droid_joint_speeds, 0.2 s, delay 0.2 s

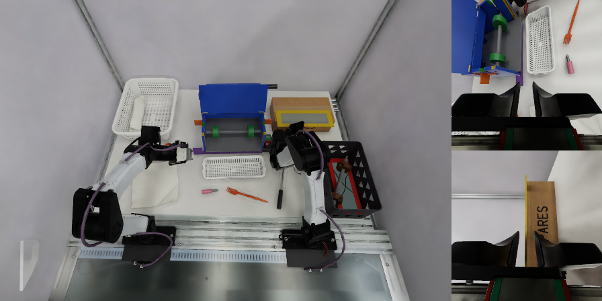R joints 17 132 53 75 76 92, 479 -324 84, 52 -86 -1, -2 0 -100, 33. L joints -7 75 45 -26 52 77, 290 160 137, 26 -84 -48, -91 -4 -41, 26. Camera -171 2 960, 51 2 -86, 3 -100 0

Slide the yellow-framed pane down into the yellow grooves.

[0.00, 0.01, 0.00, 0.00, 0.00, -0.01, 1.00, 0.00, 0.00, 0.00, 0.00, 0.00, 0.00, 0.70]
